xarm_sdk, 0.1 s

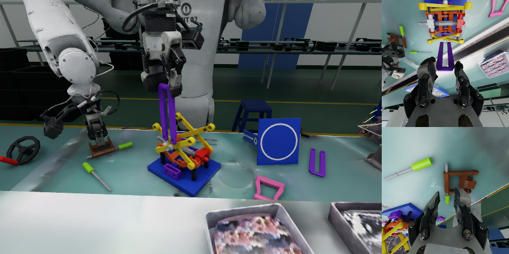R 341 -283 62, -4 -3 -100, -83 -56 5, 34. L 460 -37 273, 0 1 -100, 60 80 1, 43. Camera 844 18 394, -87 0 -49, 0 100 0
right.set_servo_cartesian([340.7, -283.3, 61.7, 176.9, 0.0, -55.8])
right.set_gripper_position(241)
left.set_servo_cartesian([460.2, -36.7, 273.2, 179.6, -0.4, 143.5])
left.set_gripper_position(305)

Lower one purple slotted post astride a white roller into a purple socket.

right.set_servo_cartesian([340.8, -283.3, 61.8, 176.8, 0.0, -55.8])
right.set_gripper_position(236)
left.set_servo_cartesian([461.6, -35.8, 247.0, 179.4, -0.2, 143.4])
left.set_gripper_position(2)
